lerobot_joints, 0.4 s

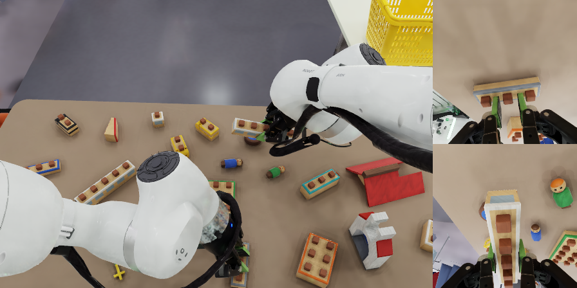R joints 14 15 7 -119 42 151 78, 607 -124 92, 22 47 -85, -97 6 -22, 32. L joints -36 7 -20 -138 -39 159 -105, 291 -74 32, -7 -41 -91, 99 -10 -3, 27. Camera 12 -32 778, 62 3 -78, 4 -100 0
{"right_j1.pos": 14.4, "right_j2.pos": 14.8, "right_j3.pos": 7.0, "right_j4.pos": -118.5, "right_j5.pos": 42.3, "right_j6.pos": 151.0, "right_j7.pos": 77.9, "right_grip.pos": 37, "left_j1.pos": -36.2, "left_j2.pos": 7.1, "left_j3.pos": -20.5, "left_j4.pos": -137.6, "left_j5.pos": -38.8, "left_j6.pos": 159.4, "left_j7.pos": -104.6, "left_grip.pos": 31}

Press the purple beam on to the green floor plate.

{"right_j1.pos": 13.7, "right_j2.pos": 18.5, "right_j3.pos": 2.8, "right_j4.pos": -113.4, "right_j5.pos": 33.5, "right_j6.pos": 143.4, "right_j7.pos": 82.3, "right_grip.pos": 0, "left_j1.pos": -36.2, "left_j2.pos": 3.0, "left_j3.pos": -19.3, "left_j4.pos": -138.5, "left_j5.pos": -35.2, "left_j6.pos": 155.6, "left_j7.pos": -105.6, "left_grip.pos": 31}
